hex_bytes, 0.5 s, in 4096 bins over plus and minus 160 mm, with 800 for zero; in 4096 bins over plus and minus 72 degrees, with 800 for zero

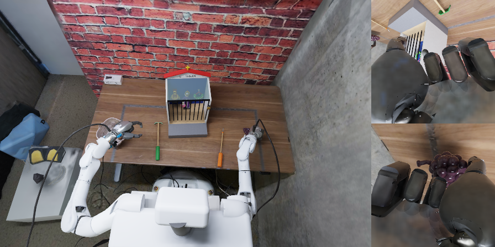R 500 1387 629, 16 98 13, -75 21 -63, 69, tips -29 -117 251, -28 -202 251, -3 -137 150, 18 -140 143, 34 -152 127. L -252 1191 560, 63 77 9, -7 -7 100, 39, tips -48 142 238, -47 190 238, -19 146 142, 0 151 132, 19 159 122. Camera 1457, 2 89 46, 100 -2 0

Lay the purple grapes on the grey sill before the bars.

4F8B2457980D7A86ADBAB80080080080080080080080080080080080080080080080080080080080080097A800800800800800800800800800800800800800800800
